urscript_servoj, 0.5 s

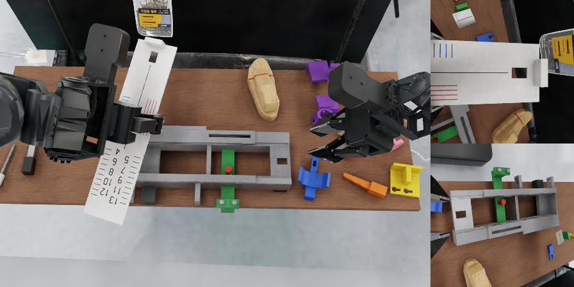R joints -64 -55 81 -92 -34 24 51, 489 -185 226, 6 58 -81, 100 -9 1, 36. L joints -63 48 -76 -103 115 38 50, 505 122 252, 50 -22 -84, -27 -96 9, 70. Camera 144 -27 936, 42 2 -91, 5 -100 0
servoj([-1.1127, -0.9538, 1.4185, -1.6088, -0.5889, 0.4118, 0.8880]) # right
rq_move(170) # right
servoj([-1.1057, 0.8402, -1.3238, -1.7979, 2.0058, 0.6685, 0.8698]) # left
rq_move(87) # left

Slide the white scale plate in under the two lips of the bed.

servoj([-1.0327, -1.0473, 1.2908, -1.8698, -0.9131, 0.7474, 0.4227]) # right
rq_move(168) # right
servoj([-1.2702, 0.5595, -1.3742, -1.3823, 2.0577, 1.1178, 0.6795]) # left
rq_move(186) # left
